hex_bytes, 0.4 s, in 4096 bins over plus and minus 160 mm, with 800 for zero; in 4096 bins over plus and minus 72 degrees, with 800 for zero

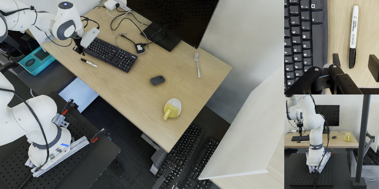R -362 917 781, -1 100 3, -49 2 -87, 44. Camera 1022, 0 89 46, 100 0 0

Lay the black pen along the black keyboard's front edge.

8027FF80D8007FF7F8802
